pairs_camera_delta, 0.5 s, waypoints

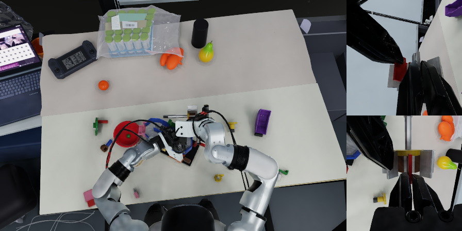R 76 12 861, -17 -23 96, -4 -97 -24, 2. L 59 37 884, 88 -44 17, 10 52 85, 3. Camera 1021, -1 -36 -93

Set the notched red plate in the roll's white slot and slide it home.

R: position x=-6 y=+0 z=+1 rotation rx=-0.3 ry=+0.1 rz=-0.1 grip=-2 | L: position x=+0 y=+1 z=+0 rotation rx=+0.1 ry=+0.1 rz=+0.1 grip=-3
